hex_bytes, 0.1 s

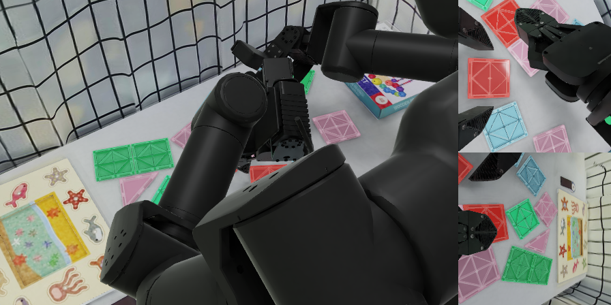R -31 829 704, -63 64 -44, -57 0 82, 0. L 78 825 649, -2 94 34, 100 0 6, 87. Camera 872, 0 77 64, 100 0 0

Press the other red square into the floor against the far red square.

800800800800800800FFF7E680085D8008008002F3
